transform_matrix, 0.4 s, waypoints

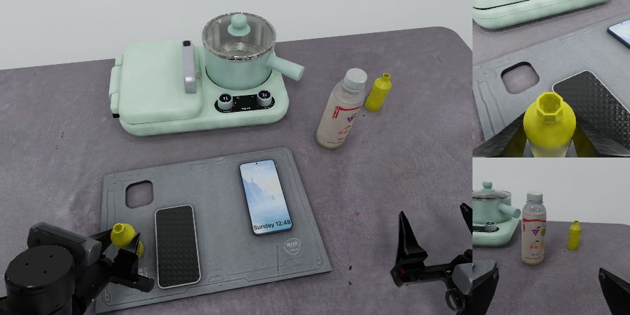R 242 -305 163, 100 -2 -7, -2 -100 5, 88. L 310 145 80, 77 -37 -51, -43 -90 0, 36. Camera 74 0 607, 57 -8 -82, -14 -99 0
right matrix: 0.068 -0.021 0.997 0.242 0.045 -0.999 -0.024 -0.305 0.997 0.047 -0.066 0.163; gripper: 0.088
left matrix: 0.461 -0.434 0.774 0.310 -0.225 -0.901 -0.372 0.145 0.859 -0.003 -0.513 0.080; gripper: 0.036

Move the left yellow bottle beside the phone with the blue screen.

left matrix: 0.455 -0.469 0.757 0.328 -0.242 -0.883 -0.402 0.106 0.857 -0.001 -0.515 0.116; gripper: 0.000
